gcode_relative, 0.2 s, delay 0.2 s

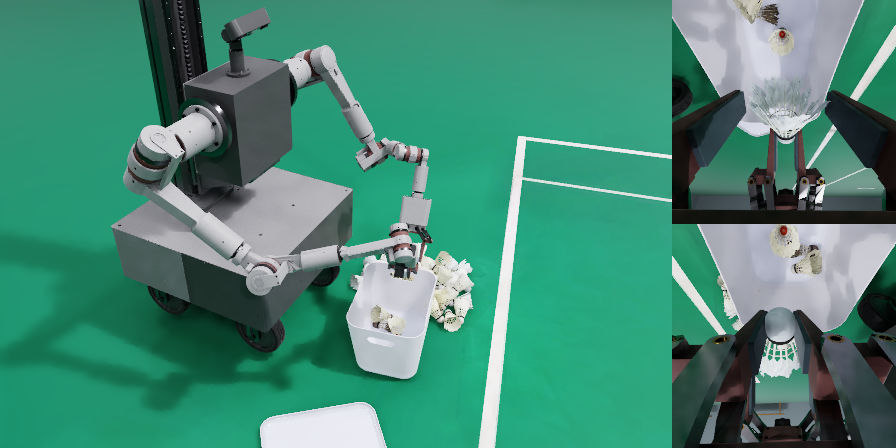R 567 47 309, -11 51 -85, -98 -21 1, 23. L 554 109 317, 9 -46 -88, 98 20 0, 69. Base. Camera 1043 -1271 1435, -39 73 -56, 88 47 0

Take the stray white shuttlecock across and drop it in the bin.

T1 G91 G1 X0.0 Y0.0 Z0.0 A0.0 B0.0 C0.0 S20.3
T2 G91 G1 X-1.0 Y14.0 Z11.9 A0.0 B-0.4 C-0.1 S55.4
